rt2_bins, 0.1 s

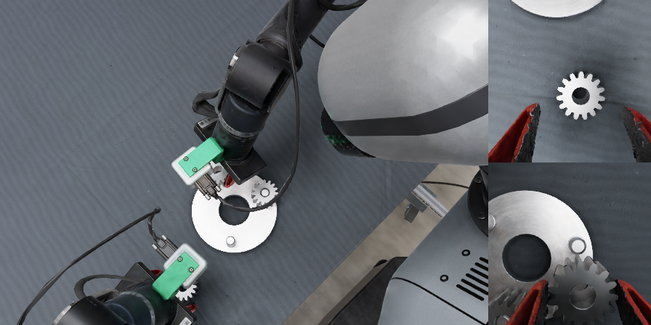R 311 57 64, 3 34 -94, 99 -11 0, 42. L 226 233 52, 2 -35 -94, -100 -6 0, 62. Camera 122 193 805, 22 -22 -95, -70 -71 0

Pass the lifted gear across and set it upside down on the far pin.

0 128 131 127 128 128 128 176 128 127 126 128 128 128 80
